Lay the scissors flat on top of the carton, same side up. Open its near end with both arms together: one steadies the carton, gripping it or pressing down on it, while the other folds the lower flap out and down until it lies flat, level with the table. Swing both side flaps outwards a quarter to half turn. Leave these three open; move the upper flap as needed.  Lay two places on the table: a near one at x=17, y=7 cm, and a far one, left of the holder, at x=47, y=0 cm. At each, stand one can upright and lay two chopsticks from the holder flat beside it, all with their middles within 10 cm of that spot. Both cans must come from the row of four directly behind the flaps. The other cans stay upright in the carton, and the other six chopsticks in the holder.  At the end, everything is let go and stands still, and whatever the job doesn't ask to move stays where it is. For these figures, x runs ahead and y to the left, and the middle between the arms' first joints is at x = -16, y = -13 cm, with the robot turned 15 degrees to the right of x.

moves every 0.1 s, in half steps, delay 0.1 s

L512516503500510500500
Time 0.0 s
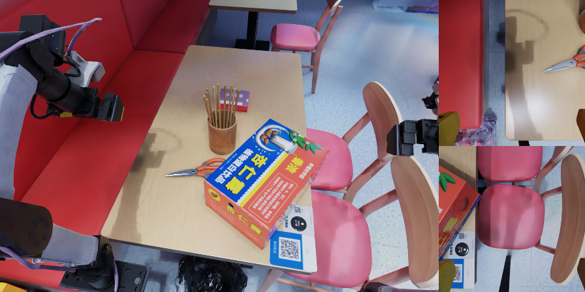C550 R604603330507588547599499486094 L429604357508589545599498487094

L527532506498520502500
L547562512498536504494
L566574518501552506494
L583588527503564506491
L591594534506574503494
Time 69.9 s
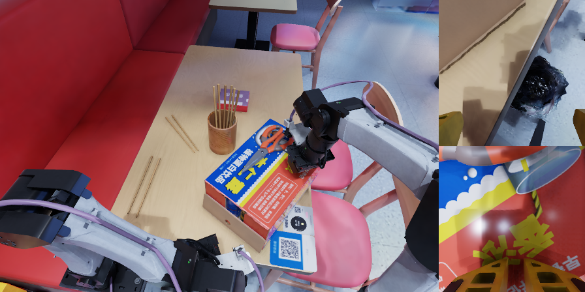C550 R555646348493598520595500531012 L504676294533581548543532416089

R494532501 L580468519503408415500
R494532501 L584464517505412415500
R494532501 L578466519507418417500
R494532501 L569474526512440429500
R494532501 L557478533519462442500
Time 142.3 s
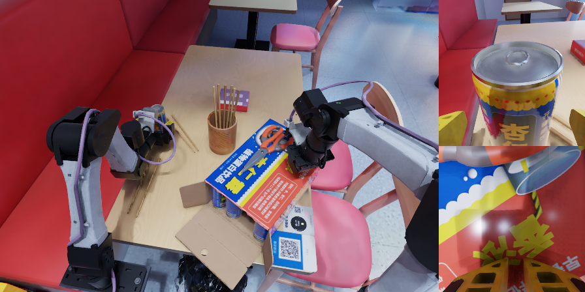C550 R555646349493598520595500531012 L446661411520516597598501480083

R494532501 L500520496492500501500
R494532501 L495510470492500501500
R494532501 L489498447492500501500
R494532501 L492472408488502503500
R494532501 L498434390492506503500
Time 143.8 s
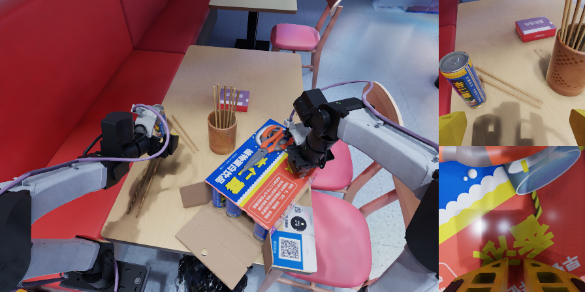C550 R555646349493598520595500531012 L462636374538544581590502456083

R494532501 L571500353463516515491
R494532501 L573508347471510513491
R494532501 L565522354481502508488
R494532501 L557524368490494505493
R494532501 L548528385496486502489
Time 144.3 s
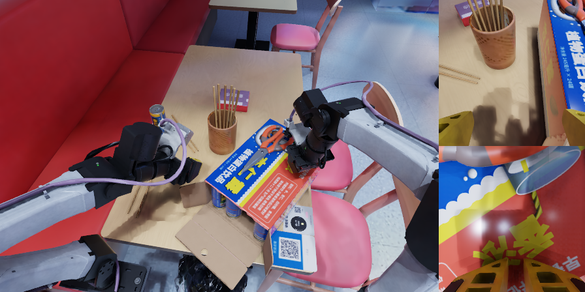C550 R555646349493598520595500531012 L485633343552555565578500437068

R494532501 L545532394500482502492
R494532501 L541554414502468500492
R494532501 L540574432504458500500
R494532501 L529596465506444497500
R494532501 L523602488509436493500
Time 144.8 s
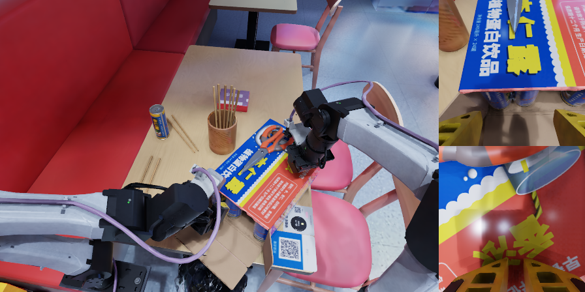C550 R555646349493598520595500531012 L501647320547561564579504438057

R494532501 L516580517515438485500
R494532501 L521550530520446474500
R494532501 L528516542525458470500
R494532501 L532500545527468469500
R494532501 L523484534522478474500
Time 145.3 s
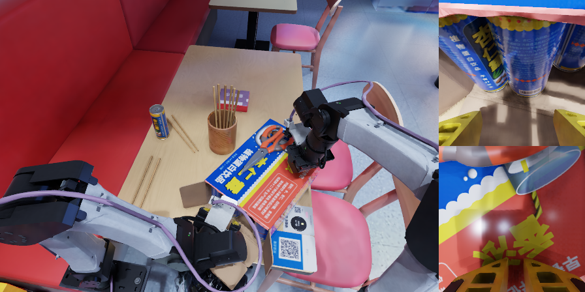C550 R555646349493598520595500531012 L505666322529556578592507461057

R494532501 L510476525516484480500
R494532501 L504470518513488485500
R494532501 L497474514511490491500
R494532501 L493478513510490495500
R494532501 L491482511510490497500
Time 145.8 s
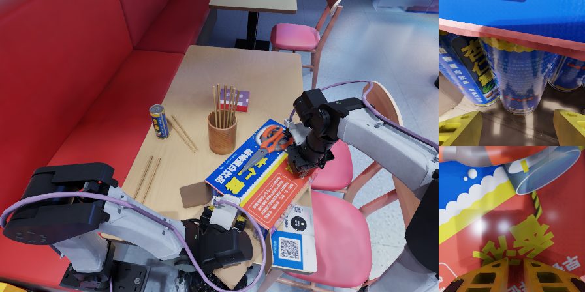C550 R555646349493598520595500531012 L508664324529550581594502465057

R494532501 L493486509508492497500
R494532501 L490492505504494500500
R494532501 L492496503
R494532501 L494498501
R494532501
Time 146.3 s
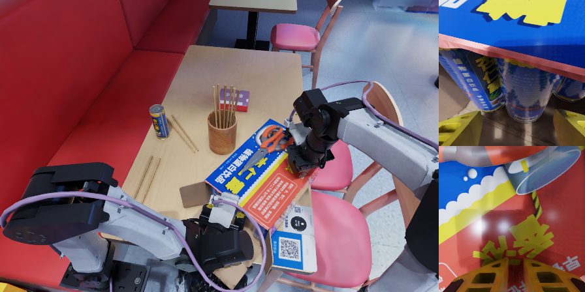C550 R555646349493598520595500531012 L507663326527548584595502469057

R494532501
R494532501
R494532501
R494532501
R494532501
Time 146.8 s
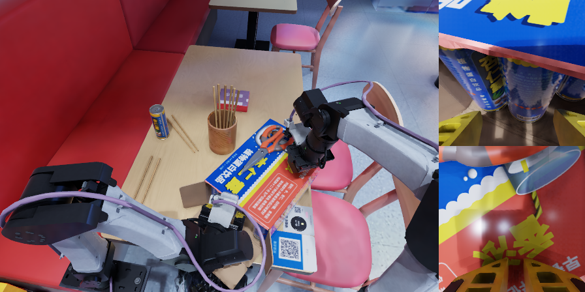C550 R555646349493598520595500531012 L506663326527548584595502469057

R494532501
R494532501
R494532501 L511500507
R494532501 L520498516
R494532501 L528500524500502498500
R494532501 L532506523
R494532501 L530514519498508502500
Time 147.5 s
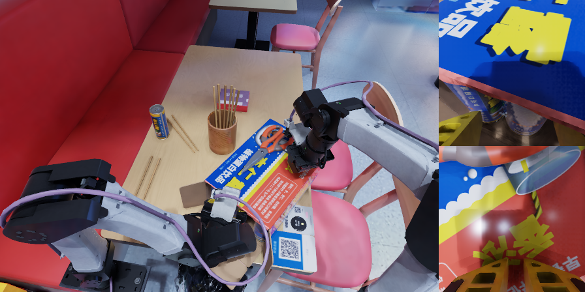C550 R555646349493598520595500531012 L509661330526547585596500471057

R494532501 L530514517498508504500
R494532501 L527512516498506504500
R494532501 L527514516498506504500
R494532501 L521512512
R494534501 L513512509
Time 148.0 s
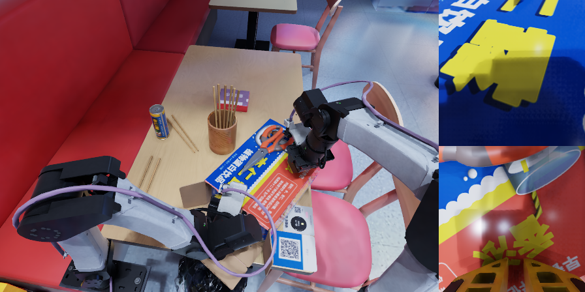C550 R555646349493598520595500531012 L513661332527548584595501468057

R494532501 L511510509
R494532501 L509510509
R494532501 L509510509500502500476
R494532501 L509510509500502500476
R494532501 L512510505500502498484
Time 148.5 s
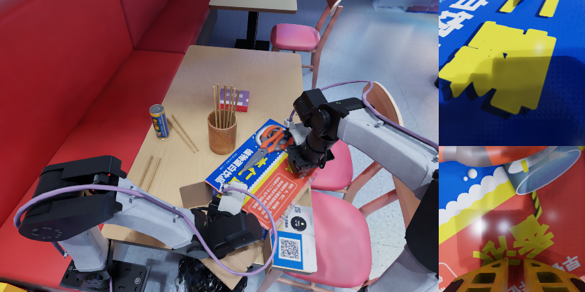C550 R555646349493598520595500531012 L512661332527548584595502469050

R494532501 L512510505500502498484
R494532501 L512510505500502498484
R494532501 L501510492
R494532501 L488510479
R494532501 L477508466
R494532501 L464508455
R494532501 L453508444498508502490
R494532501 L445506443498510504490
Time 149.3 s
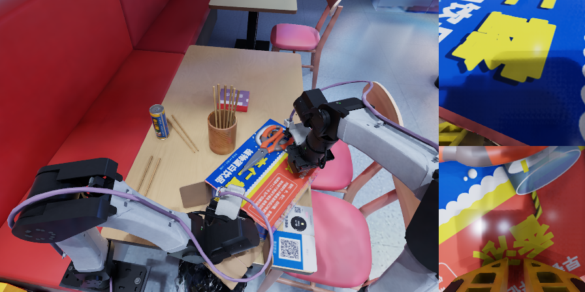C550 R555646349493598520595500531012 L510661327529547583594500467050

R494532501 L443494449500518504490
R494532501 L448482454500522504490
R494532501 L461446471502532502490
R494532501 L479414486502540500490
R494532501 L488380499504548500490
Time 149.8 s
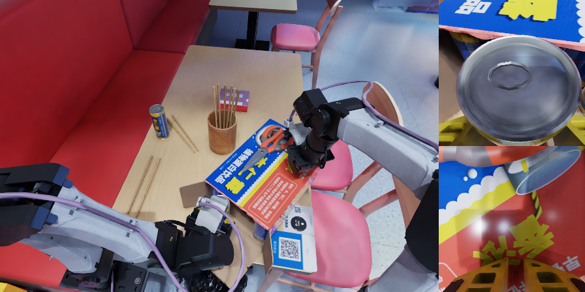C550 R555646349493598520595500531012 L501655319542548577588499452050

R494532501 L487368507504554504490
R494532501 L487378507505556510490
R494532501 L496384498505558512490
R494532501 L509408489503552510490
R494532501 L512430481503546506490
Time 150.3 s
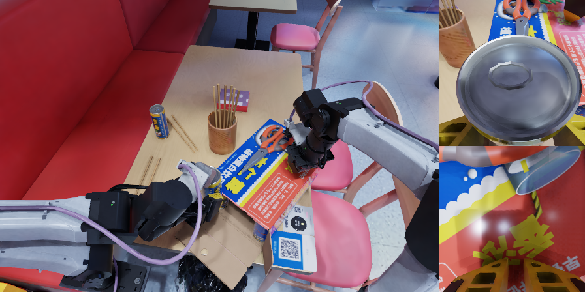C550 R555646349493598520595500531012 L496630325559548565574499433050

R494532501 L514460479502534504490
R494532501 L516474480502524498490
R494532501 L519472484501516494490
R494532501 L519464490503512488490
R494532501 L520458494505508486490
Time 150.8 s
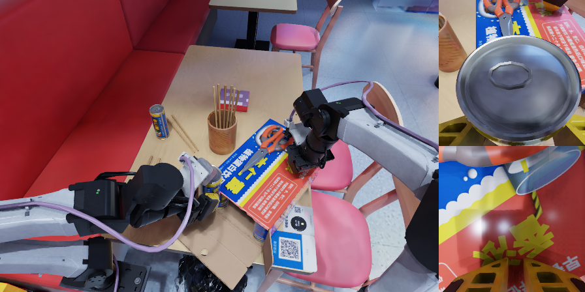C550 R555646349493598520595500531012 L495631322563554556565503424050

R494532501 L520456498505506484490
R494534501 L518458498505504484490
R494532501 L516464499505502486490
R494532501 L510474501503502488490
R494532501 L508484501503500492490
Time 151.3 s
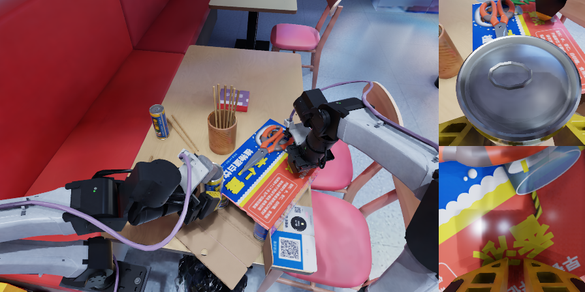C550 R555646349493598520595500531012 L497626322567550555563501423050

R494532501 L504492500
R494532501
R494532501
R494534501 L498504502
R494532501 L498504502
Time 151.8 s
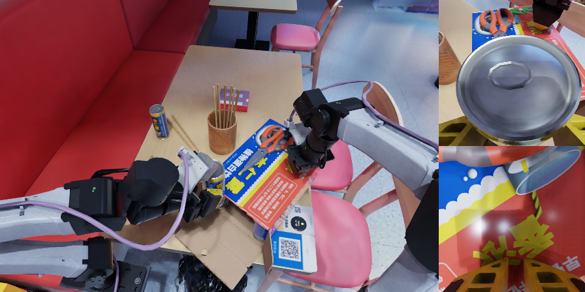C550 R555646349493598520595500531012 L498625322568548555563500423050

R494532501 L498506502
R494532501 L498506500
R494532501 L498506500
R494532501 L498506500
R494534501 L498506500
R494532501 L498506500
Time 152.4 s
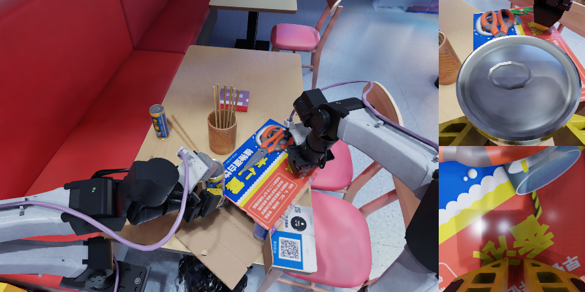C550 R555646349493598520595500531012 L497625323568547556564500423050

R494532501 L498506500
R494532501 L498506500
R494532501 L498506500
R494532501 L498506500
R494512501 L481504518
R494492501 L463504537
R495468494498500498500 L439500562
R499446488 L430498570498506502490
R509438461506500501500 L430504566498514504490
R516434434514500505500 L437510558497522506490
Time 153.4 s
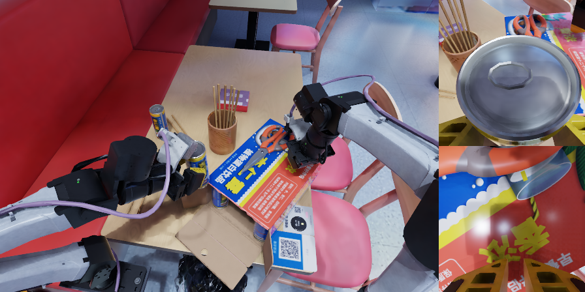C550 R554640350493597522595500531012 L483623339561545565573500431050

R522436414521500506500 L440516551495528507490
R526438411525500508500 L442518551494532505490
R518456432521500506500 L438538544496532500490
R514474451514500505500 L437550536502532496490
R506490475508500503500 L457570516505532493490
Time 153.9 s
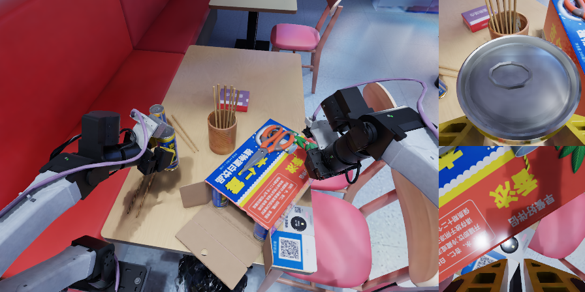C550 R559628334488592536595500531012 L462631356557552564574500433050

R501500488 L478592502505532492490
L501600490505532492490
L513592491509528491490
L518576494513522491490
L520564498513518491490
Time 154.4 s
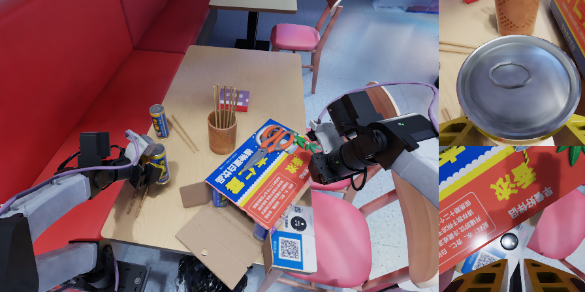C550 R560629333488592537595500531012 L456657356562554557569497428050

L518540502513516491490
L516522505513514491490
L516510501511512491490
L513518491505512492490
L513518485499510492490
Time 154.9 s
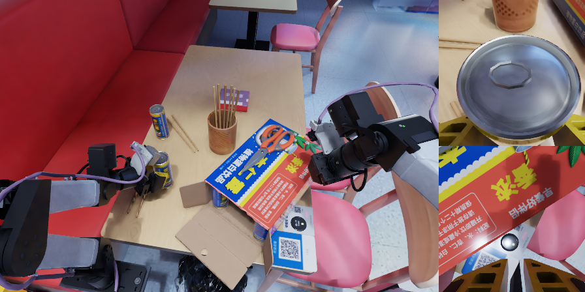C550 R559628333487592538595501531012 L457662358564549560567503426050

L513518483495510492490
L510518479491508493490
L510518477489508493490
L510518477489508493524
L510518477487508493524
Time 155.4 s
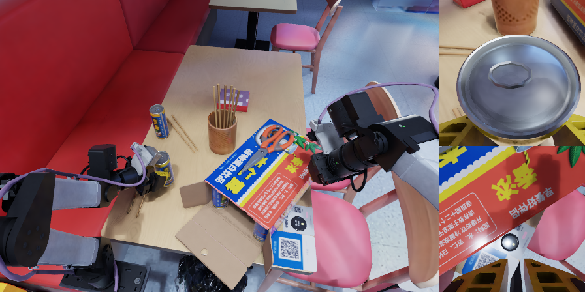C550 R559628333487592538595501531012 L457661359565546561567504425055

L508518477488508495518
L504520478488506497500
L502520482488502499500
L503518484490502499500
L495494484490500503500
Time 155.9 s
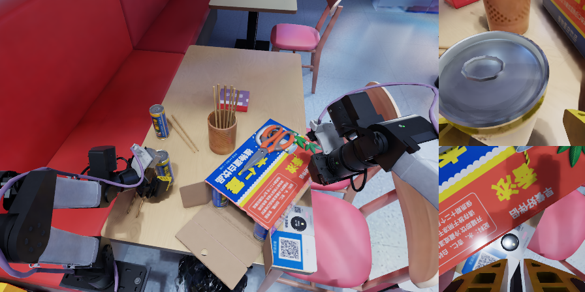C550 R559628333487592538595501531012 L458662357568546557564501423073

L486472479490500503500
L480444478490500505500
L478424484495500507500
L482412483491502509500
L484410479487502509500
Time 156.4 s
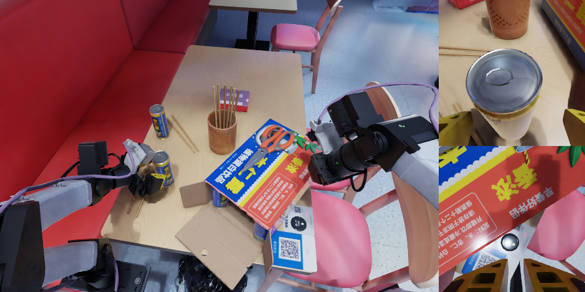C550 R559628333487592538595501531012 L455652354566549557565501424073

L488402479483502512500
L490396477481502512500
L492412477483500512500
L492434477485498511500
L492472479487496509500
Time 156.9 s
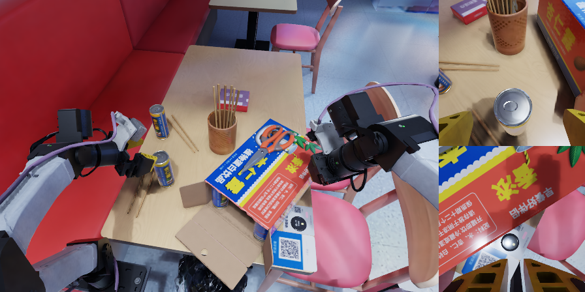C550 R559628333487592538595501531012 L453632353565555552563500422073

L493488485491496507500
L493494493497496506500
L494488499501498506500
L492484505505498508500
L493482507507498507500
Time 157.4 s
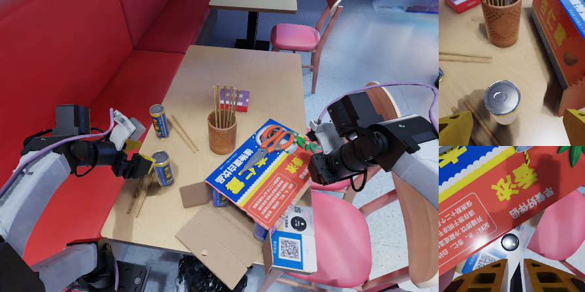C550 R559628333487592538595501531012 L453632350564560548563495423073

L495484508507498505500
L496490504504498504500
L498494502
L500496500
hold
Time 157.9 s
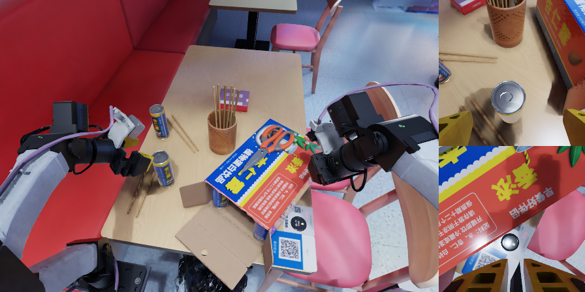C550 R559628333487592538595501531012 L452630351562560551564499423073

hold
hold
hold
hold
hold
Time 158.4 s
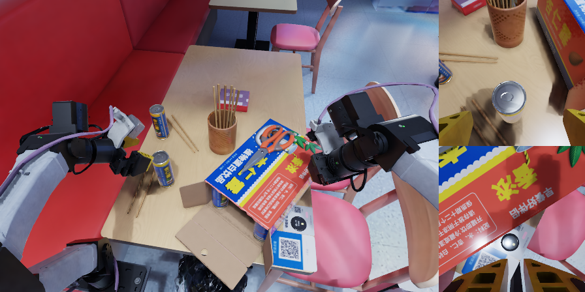C550 R559628333487592538595501531012 L452630351562560551564499423073

hold
hold
hold
hold
hold
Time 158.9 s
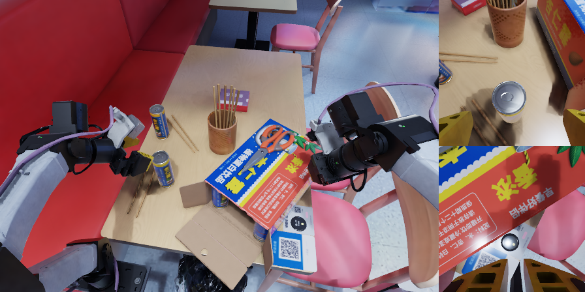C550 R559628333487592538595501531012 L452630351562560551564499423073

hold
hold
hold
hold
hold
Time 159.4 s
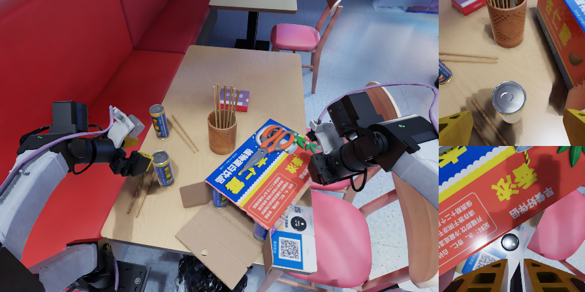C550 R559628333487592538595501531012 L452630351562560551564499423073

done
